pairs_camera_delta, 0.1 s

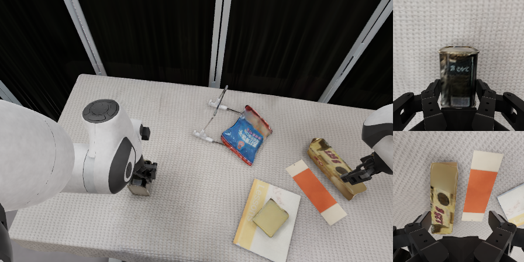R 433 106 761, -19 35 92, -81 47 -35, 85. L -169 136 801, 4 54 84, 99 7 -9, 53. Camera 831, 0 -53 -85

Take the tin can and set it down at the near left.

R: position x=+27 y=+12 z=+20 rotation rx=-2.4 ry=+4.5 rz=+1.2 grip=+1 | L: position x=-9 y=+9 z=-1 rotation rx=+0.2 ry=-1.7 rz=+1.0 grip=-13
